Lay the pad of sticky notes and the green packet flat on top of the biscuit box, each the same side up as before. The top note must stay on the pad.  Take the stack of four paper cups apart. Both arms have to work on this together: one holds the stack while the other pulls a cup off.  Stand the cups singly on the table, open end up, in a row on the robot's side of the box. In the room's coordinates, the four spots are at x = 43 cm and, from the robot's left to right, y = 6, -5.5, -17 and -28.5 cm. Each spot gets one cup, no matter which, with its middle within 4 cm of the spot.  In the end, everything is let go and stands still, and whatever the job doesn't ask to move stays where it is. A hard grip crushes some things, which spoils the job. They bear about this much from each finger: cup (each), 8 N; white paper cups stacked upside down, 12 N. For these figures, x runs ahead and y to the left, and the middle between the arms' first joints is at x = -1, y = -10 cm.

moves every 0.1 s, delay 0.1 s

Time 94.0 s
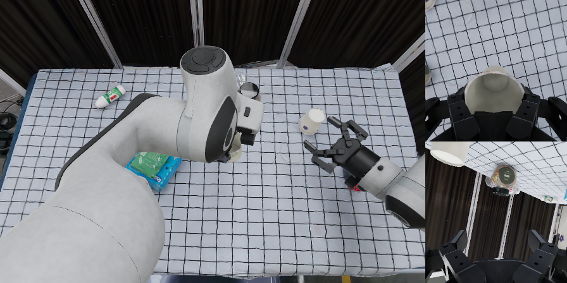C569 R564671324437521575427518434085e573560216 L505671310516599494473498404062e449559217

R501500499493502509500 L481509489501498503500
R501500499485505518500 L477512487501497504500
R501500500483506520500 L469517482502497505500
R499500501489504513500 L479510487502499503500
R499500501488504513500 L482510489502499503500
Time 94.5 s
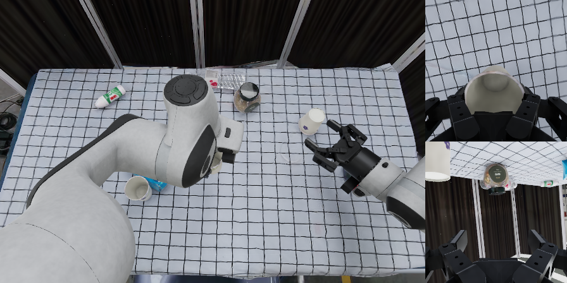C569 R564671323437521575422488438085e573560216 L492678304509600496477498403062e443556213

R500500501484505519500 L478514488502497504500
R500500501483506521500 L471520483502497505500
R500500501489504513500 L480512487501498503500
R500500501488504514500 L485515492501499502500
R500500501482506521500 L484522493501499502500
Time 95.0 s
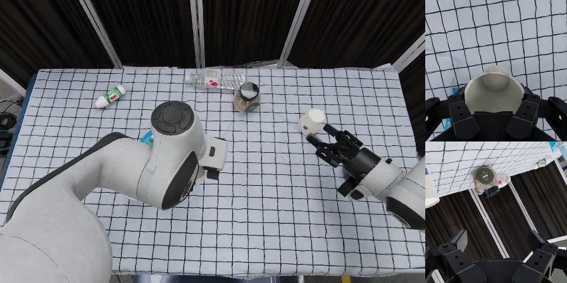C569 R564671323437520575428450453085e573560216 L481685298503600499481499402062e440554212

R500500501481506522500 L479530490501498503500
R500500501481506522500 L484531493
R500500501479506524500 L490531497
R500500501482506521500 L493530499e514510516
R500500502480507524500 L497522499e508507513
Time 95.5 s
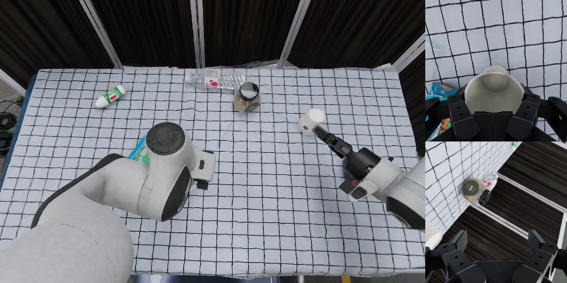C569 R564671323437521575455412486085e573560216 L473700295499600500483499401062e445557215

R500501501474509531500 L500511500
R500501501472509533500 L501507499
R500501501472509532500 L501508499
R499500502472508532500 L500505500
R499500502472509533500
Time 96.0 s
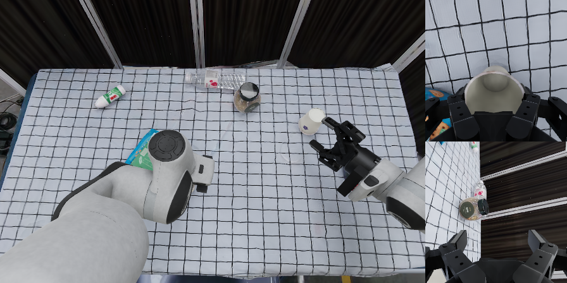C569 R564671323437521575514408537085e573560215 L473706295499600500483500401062e449559219

R501500501472509533500 L500501500500500500522
R501501501473509532500 L500501500500500500522
R505507506482506521500 L500486500501499497519
R510514512491503511500e512511515 L501471500501498495511
R512517513494502507500e514514517 L499465498500498494500
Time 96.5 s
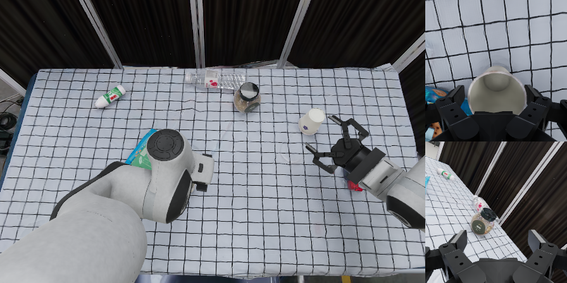C569 R565672324437521575560451563085e575561216 L474703295502600501484501401084e447559218

R512518513494501507500 L506471501500497493500
R513516514492502509500 L516477507501496490500
R513514512494502507500 L517483506501497492500
R510514510495501506500 L520490508501497491500
R509513510494502506500 L527496512501496490500
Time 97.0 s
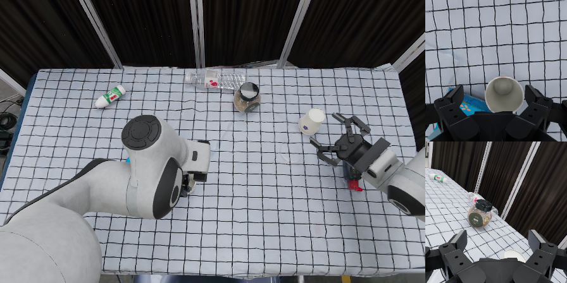C569 R572680330437520575568467566085e582568223 L479689298516599503490504401085e437554212

R512514512494502507500 L535498516501496488500
R507510508496501504500 L521501511501497493500
R506510508497501504500 L518499511501497493500
R508511510495502506500 L524496512501496490500
R512516513494502507500 L534496517502496488500
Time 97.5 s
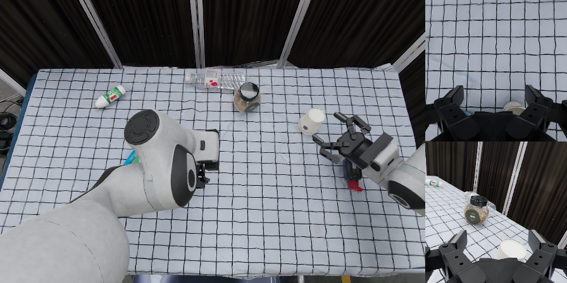C569 R576686334437521575573482566085e587573227 L492687304533594507499507400085e443556216

R508512508496501504500 L522501511501498493500
R507509508496501504500 L519500511501497493500
R508510509494501506500 L525496513501496490500
R511516512494501507500 L534496517502496488500
R508513509496501505500 L521501511501497493500
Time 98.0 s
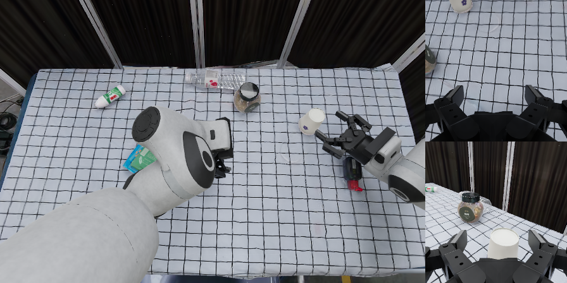C569 R581692339437521575576497565085e591579231 L507685311548587512508509401085e448559220

R502505503 L520500511501497493500
R499499501 L525496513501496490500
L534497517502496488500
L520502511501497493500
L519502511501497493500
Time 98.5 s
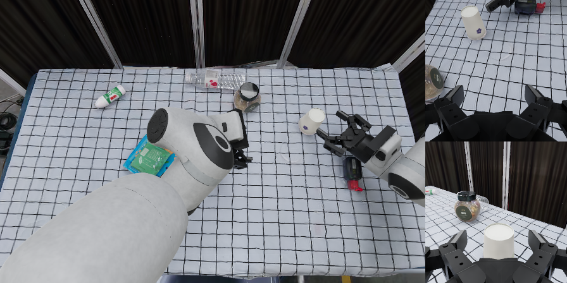C569 R583693340437521575577501564085e592582232 L521685318561578517516509402085e453564225

L525500514502496490500
L534502518502495487500
L520505511501497493500e505511514
L517504511502497493500e503510513
L522503514502496490500
